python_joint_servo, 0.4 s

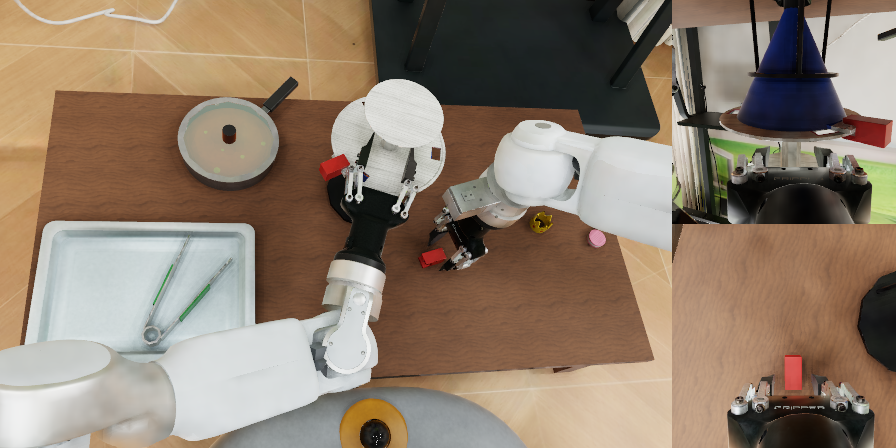R joints 5 55 -75 79 10 -26 -54, 462 -153 235, -3 10 -99, 96 26 0, 44. L joints 25 -66 68 -80 145 35 59, 566 -39 417, 93 -34 13, 34 94 0, 56. Camera 158 198 1068, 39 -20 -90, -10 -98 18
right.servo_j([0.082, 0.968, -1.317, 1.371, 0.180, -0.452, -0.939])
right.gripper.move(0.044)
left.servo_j([0.439, -1.146, 1.185, -1.391, 2.539, 0.617, 1.031])
left.gripper.move(0.056)

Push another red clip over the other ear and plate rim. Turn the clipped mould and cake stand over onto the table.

right.servo_j([0.080, 0.966, -1.317, 1.372, 0.178, -0.452, -0.938])
left.servo_j([0.470, -1.170, 1.092, -1.349, 2.536, 0.591, 0.950])
